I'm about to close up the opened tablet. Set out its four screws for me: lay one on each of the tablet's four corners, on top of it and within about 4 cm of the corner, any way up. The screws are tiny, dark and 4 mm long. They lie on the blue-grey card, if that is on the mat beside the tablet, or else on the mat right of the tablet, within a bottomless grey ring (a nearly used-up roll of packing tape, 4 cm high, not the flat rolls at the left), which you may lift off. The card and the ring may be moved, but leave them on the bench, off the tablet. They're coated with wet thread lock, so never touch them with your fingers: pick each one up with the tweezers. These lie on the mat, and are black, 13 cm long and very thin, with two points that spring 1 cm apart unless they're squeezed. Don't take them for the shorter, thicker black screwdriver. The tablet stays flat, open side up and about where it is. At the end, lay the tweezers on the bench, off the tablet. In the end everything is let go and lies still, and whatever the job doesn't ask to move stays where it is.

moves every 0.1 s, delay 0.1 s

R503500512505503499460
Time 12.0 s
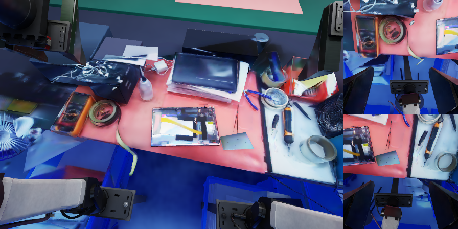C561 R577559303504588547600501490087 L441560319506589545599500487087

R507499524510507497460
R506508532513510497465
R503513535515512498488
R496522534515512499493
R494525535517513499500
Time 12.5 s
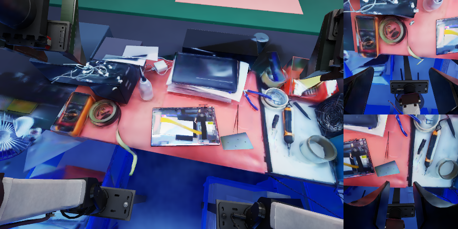C561 R578568312509585551598500482037 L441560319506589545599500487087

R491532534516513499500
R489537535516512500500
R487541535515511501500
R487543534514511501500
R486544532512509501500
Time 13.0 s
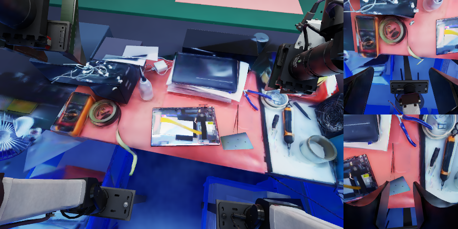C561 R572592319514583554596502472037 L441560319506589545599500487087

R486546530511508501500
R487549524507506501500
R488553518503504501500
R491547510500502500500
R493543503498500500500
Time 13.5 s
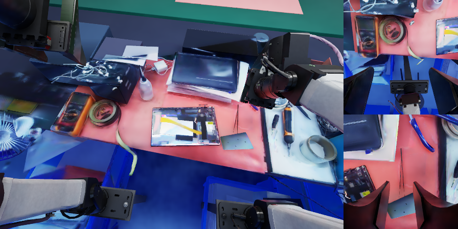C561 R566615323515584553595503469037 L441560319506589545599500487087

R496533493495500500500
R497528485492500500500
R498516489495500500500
R498509493497500500500
R498505496
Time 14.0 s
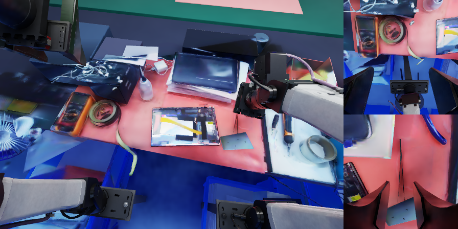C561 R565624319514587547595501469037 L441560319506589545599500487087

R498504498
R498504498
R498504498
R498503498
R499503498
R500501499
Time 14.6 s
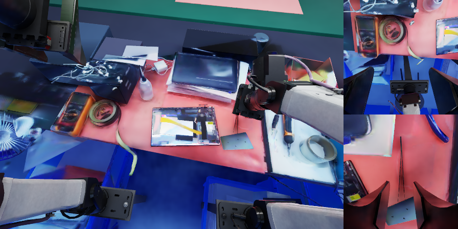C561 R565625319514588546595501470037 L441560319506589545599500487087

hold
hold
hold
R500500506502500500500
R500500511504499500500
R501502514505499500500
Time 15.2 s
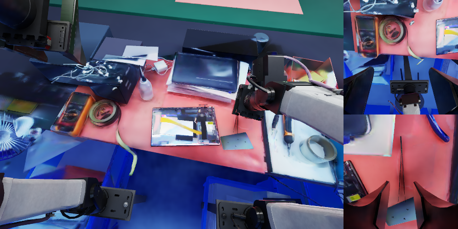C561 R565626320514587547595501469037 L441560319506589545599500487087

R501504515505499500500
R501507511503500500500
R502510508
R502511503
R501512499500500500500
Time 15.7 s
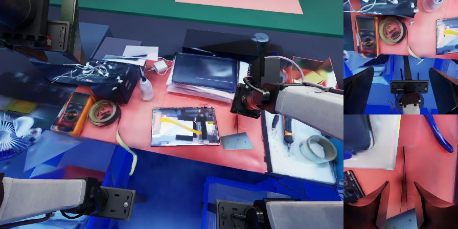C561 R565629323514586549595502470037 L441560319506589545599500487087

R501510495498500500500
R501509493497500500500
R501505495
R501503497
R501501499
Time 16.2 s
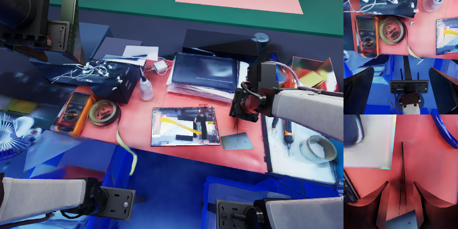C561 R565632321514587547595501469037 L441560319506589545599500487087

hold
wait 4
R501500499499500500472
R501500500499500500472
R501500500499500500484
hold
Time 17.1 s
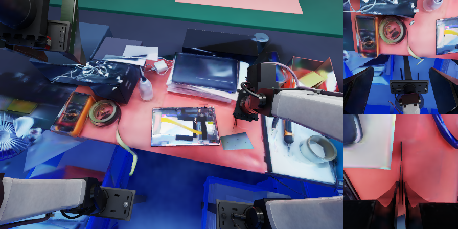C561 R565633320514588546595501469007 L441560319506589545599500487087

hold
hold
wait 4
R499495499
R499492497499499500500
R503487496499508500500
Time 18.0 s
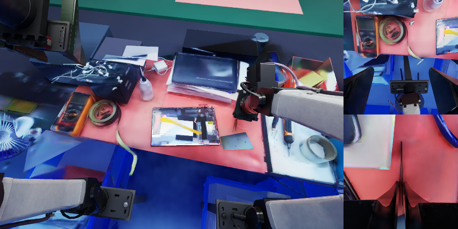C561 R565633320514588545595500469007 L441560319506589545599500487087

R506483495500516499500
R512483492503535498500
R516486487504550497500
R515488481505559496500
R514489477505563495500
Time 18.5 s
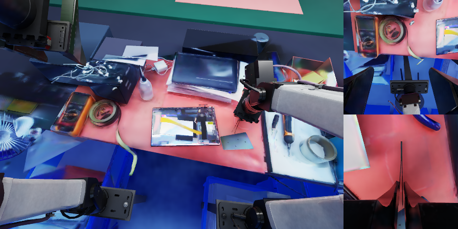C561 R567631316531589534577498436007 L441560319506589545599500487087

R511491474504564495500
R509494471502564495500
R506497472499561496500
R503496473498558496500
R502497482499550497500
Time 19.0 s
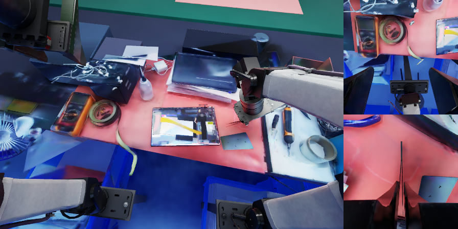C561 R568629312547588507514500401007 L441560319506589545599500487087

R500498487499542497500
R500501495499529498500
R500504500499519499500
R500506501498508500500
R500507502498500500500
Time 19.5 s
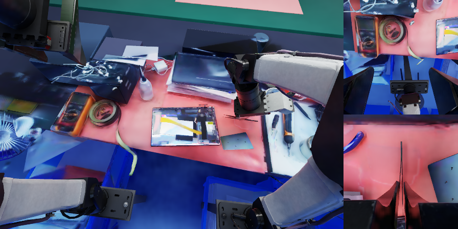C561 R567630316548587494480504402007 L441560319506589545599500487087

R500507497497498500500
R500507496497498500500
R500506494497498500500
R501506492496499500500
R501505492496499500500
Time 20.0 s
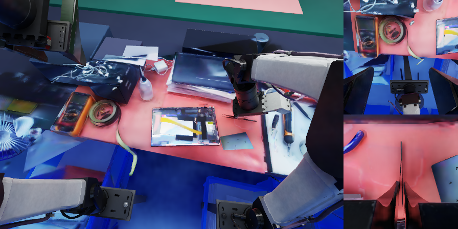C561 R567631316548587493481503402007 L441560319506589545599500487087

R501505492497499500500
R500504492497499500500
R500504493497499500500
R500504492497499500500
R500504492497499500500
R500504492497499500500
R500504493
R500503495
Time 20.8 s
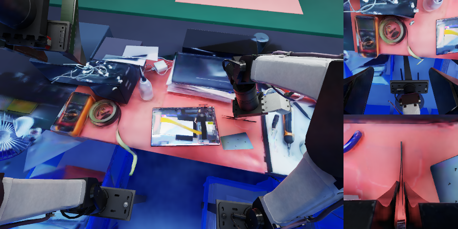C561 R567632315548587492481501402007 L441560319506589545599500487087

R500501497
R500501498
hold
hold
hold
R500500499500500500535
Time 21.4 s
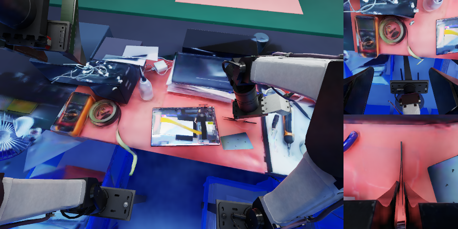C561 R567632314548587491482500402007 L441560319506589545599500487087

R500500499500500500535
R500500500500500500521
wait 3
R500493499499500500500
R500487497
R501479497498498500500
R501471497497496500500
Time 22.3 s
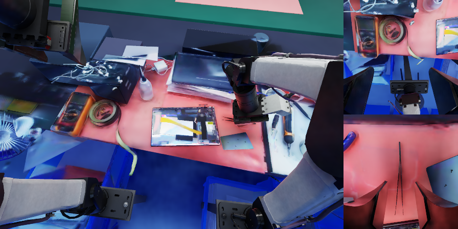C561 R567632313549587490482498402042 L441560319506589545599500487087

R500471508500487500500
R499474518504479500500
R499478520505471499500
R499481524507466499500
R498484522506459498500
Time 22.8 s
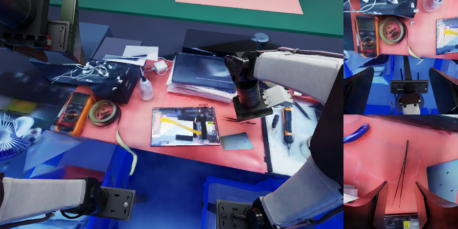C561 R567628316548588500505497400042 L441560319506589545599500487087

R497485521506454497500
R494484522507449497500
R491482524508445498500
R488482523508441499500
R486483522509438499500
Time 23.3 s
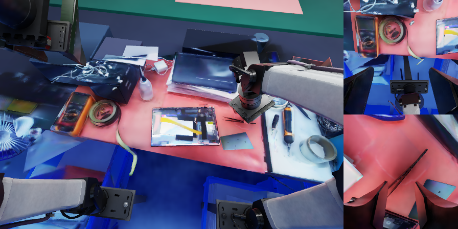C561 R566627317540588525561495421042 L441560319506589545599500487087

R486484518509435500500
R486484515509434500500
R487484512510434501500
R485485509510433502500
R485487506510434503500
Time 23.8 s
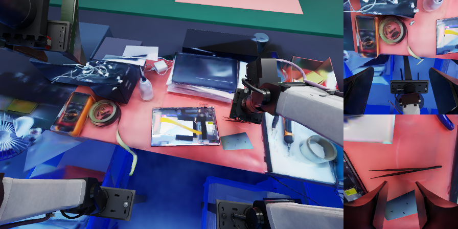C561 R563627314509590542599497486042 L441560319506589545599500487087

R485488504510435504500
R487488501510437504500
R488488497509439505500
R490489494507442505500
R491489495505445505500
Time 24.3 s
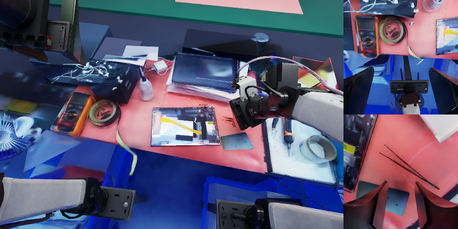C561 R561628311474589537584502554042 L441560319506589545599500487087

R493488500505449505500
R494488500504453504500
R496489500503458504500
R497489501503462504500
R498489504502468504500
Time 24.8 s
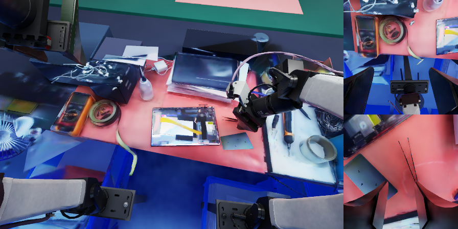C561 R562627311457589518543503590042 L441560319506589545599500487087

R498489506502472504500
R498490508502479504500
R498491510502485504500
R499493513503493504500
R499494517504500503500
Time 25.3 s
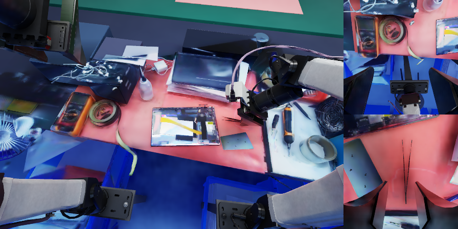C561 R563627315454589507518502598042 L441560319506589545599500487087

R498495512502502504500
R497495508501503504500
R497494509502503504500
R497493508502503504500
R497493508502503504500
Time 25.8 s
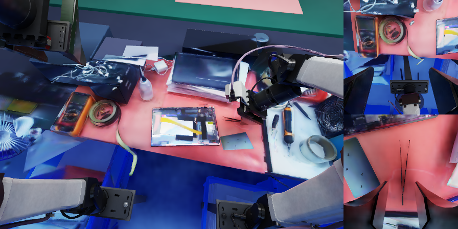C561 R563627315454589506518503598042 L441560319506589545599500487087

R497493508502502504500
R497493508502503504500
R497493508502503504500
R498493507502502503500
R498495505501502502500
R499498502
hold
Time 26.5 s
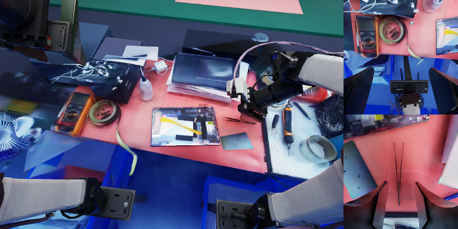C561 R563626317452587509520501598042 L441560319506589545599500487087

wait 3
R501502502502500499500
R502503505504500499500
R502507505504500499500
R502511505505500499500
R501516502503500499500
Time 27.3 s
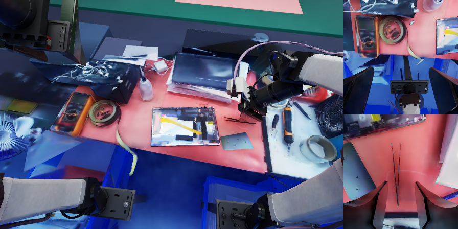C561 R563626319452587511521499598042 L441560319506589545599500487087

R500520498
R500520497
R499520495500500500500
R499516494499500500500
R498514492498500500500
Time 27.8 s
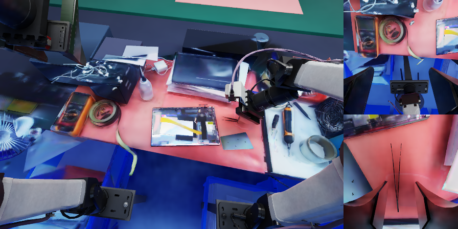C561 R563631318452587511521499598042 L441560319506589545599500487087

R499511493
R499509494
R499508495
R499507496
R499507496
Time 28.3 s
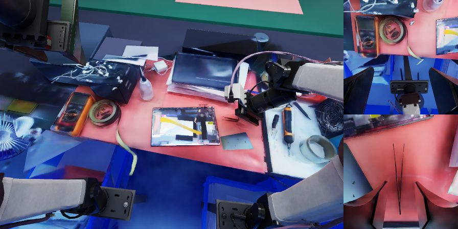C561 R563632316452587510521501598042 L441560319506589545599500487087

R500505497
R500503499
hold
hold
hold
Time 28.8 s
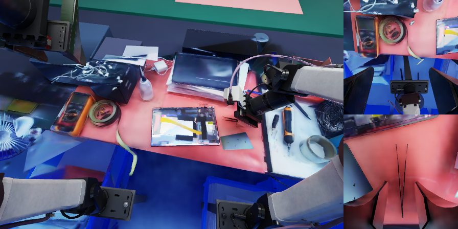C561 R562634316452587510521501598042 L441560319506589545599500487087

hold
hold
R500500499499499500467
R500500499499499500467
R500500499499499500481
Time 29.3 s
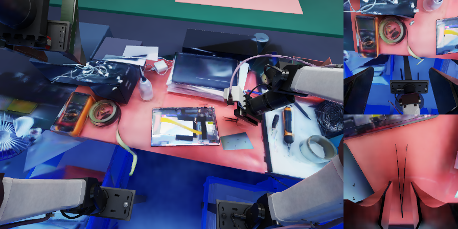C561 R562634316452587510521501598008 L441560319506589545599500487087

hold
hold
hold
hold
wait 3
R500495498
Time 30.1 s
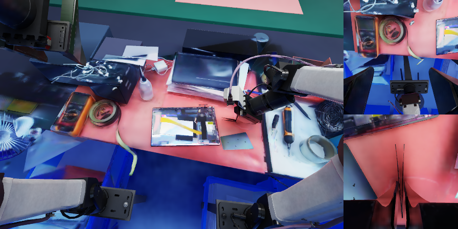C561 R562634316451587509521501598008 L441560319506589545599500487087

R500491497
R499483493497500500500
R498475491496500501500
R501471499499504499500
R504471506502507497500
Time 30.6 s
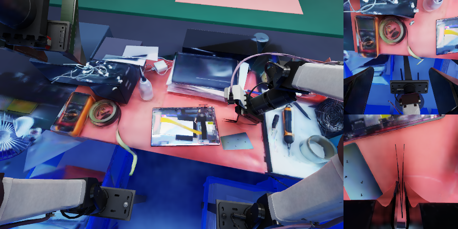C561 R562631314450587504521507598008 L441560319506589545599500487087

R509475508504519494500
R513478508505531491500
R513481495502543488500
R512487482499552487500
R508489468495559487500
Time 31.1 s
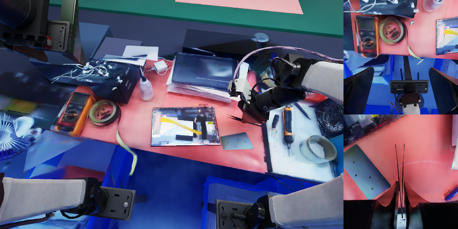C561 R565626310462591516552507585008 L441560319506589545599500487087

R504490460493564486500
R499489456493566486500
R497490453492567485500
R492490457492564487500
R488491456491562490500
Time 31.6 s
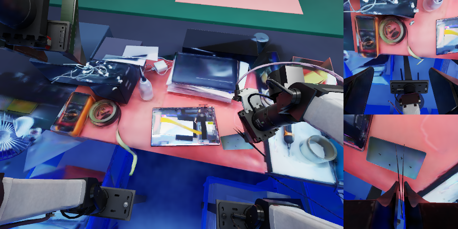C561 R562622291491598518595503530008 L441560319506589545599500487087

R486492462491556493500
R484493466492550495500
R486495478495542498500
R487495487498535499500
R492497497501525500500
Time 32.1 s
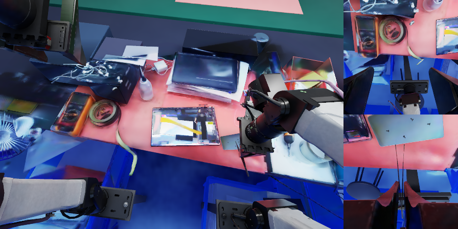C561 R554620279500600506597501478008 L441560319506589545599500487087

R494500504504517500500
R498503508506507499500
R500506510507500499500
R501509509506499499500
R502512507505499499500
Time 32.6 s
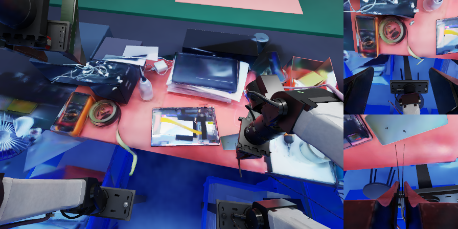C561 R553621279500600505595501468008 L441560319506589545599500487087

R502511504504499498500
R502509502503499498500
R502506503504500498500
R502505505504500498500
R502505505505500498500
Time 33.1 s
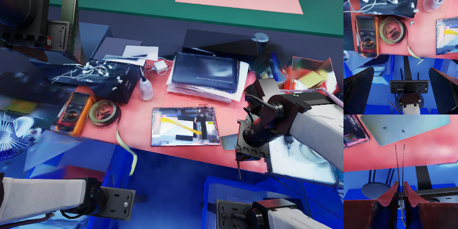C561 R553623278500600503595500468008 L441560319506589545599500487087

R502504506505500499500
R502504506505500499500
R502503507505500499500
R502502506505500499500
R502501506504500498500
R502499504503500499500
R501498503
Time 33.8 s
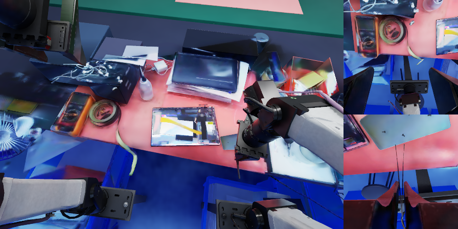C561 R553624279501600506595501468008 L441560319506589545599500487087

hold
hold
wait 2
R502503503501501500500
R504506506502502500500
R504508505501502500500
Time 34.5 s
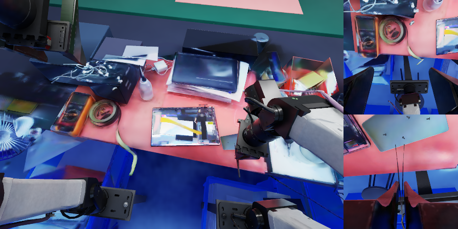C561 R553624280501600508595501468008 L441560319506589545599500487087

R503510504
R502510503498502500500
R502512501497502500500
R502512498496502500500
R502512494495502499500
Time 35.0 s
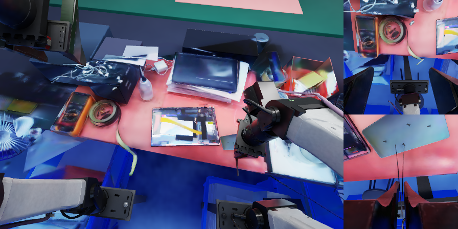C561 R554627281502600509595501468008 L441560319506589545599500487087

R502509495495501499500
R502507496496501500500
R501506498497501500500
R501505498497501500500
R501505498497501500500
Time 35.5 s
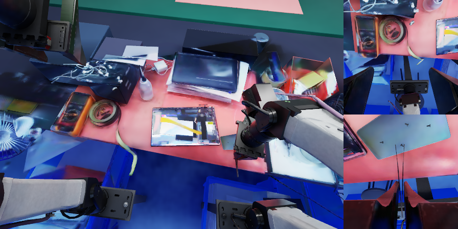C561 R554628280502600507595500468008 L441560319506589545599500487087

R501505498497502500500
R501503498
R501502499
hold
hold
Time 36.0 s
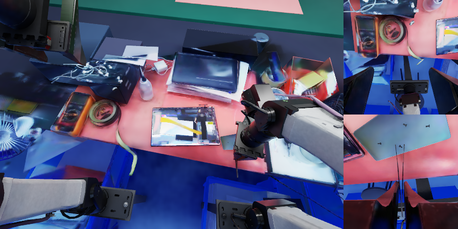C561 R554629280502600505594499467008 L441560319506589545599500487087

hold
hold
hold
R499500500500500500495
R499500500500500500495
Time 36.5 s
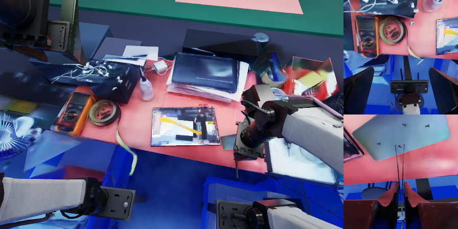C561 R554629280502600504594499467006 L441560319506589545599500487087

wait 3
R500500500500500500508
R500500500
hold
hold
R500495497499500500500
R500491494497500500500
R500483498499503498500
R499475501500506496500
R496470531513509494500
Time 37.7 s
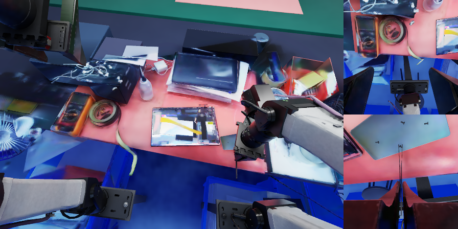C561 R554628279503600503593498464004 L441560319506589545599500487087

R492468558525510493500
R486472576533508493500
R481475589539506494500
R477481586536503494500
R475484581533501495500
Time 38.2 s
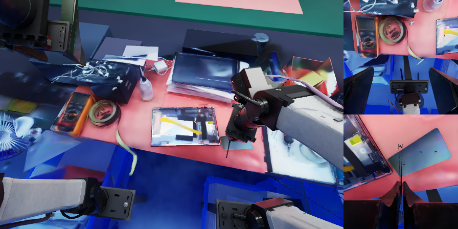C561 R548622300513594531591501459004 L441560319506589545599500487087

R474486573529499495500
R473486567527498496500
R474491555521497497500
R475495544516496498500
R481501525507495500500
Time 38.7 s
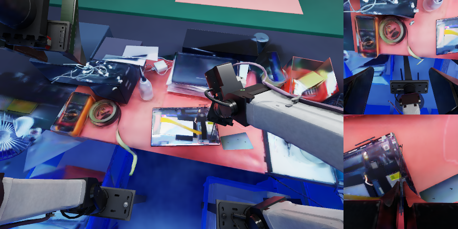C561 R540626315516586549594502465004 L441560319506589545599500487087

R485505511501495501500
R490503508500496501500
R490502508501496502500
R491501507502497502500
R492501506502497502500
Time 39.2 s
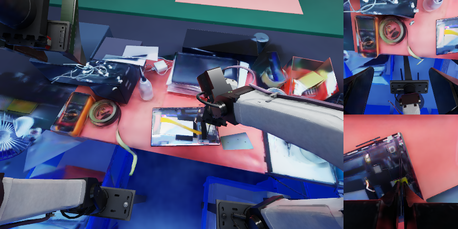C561 R538631315517587546594500466004 L441560319506589545599500487087

R493501504501497501500
R495503500499497500500
R495502500
R495502500
R495501501
